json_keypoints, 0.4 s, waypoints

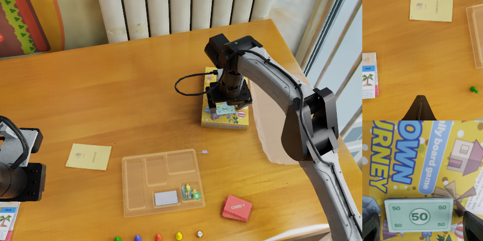R 496 -188 48, 8 -2 -100, -12 -99 1, 75. L 295 304 221, 35 -9 -93, -27 -96 0, 0. Camera -34 85 835, 54 -14 -83, -25 -97 0
{"right": {"points": [486.7, -185.8, 168.1, 501.9, -140.8, 48.1, 490.2, -234.9, 48.8]}, "left": {"points": [253.2, 315.6, 333.0, 292.3, 294.6, 221.0, 297.8, 313.8, 221.1]}}

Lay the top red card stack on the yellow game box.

{"right": {"points": [447.9, -182.6, 222.9, 483.0, -131.7, 108.3, 465.9, -231.0, 103.4]}, "left": {"points": [252.9, 315.7, 333.2, 292.1, 294.6, 221.3, 297.6, 313.8, 221.4]}}
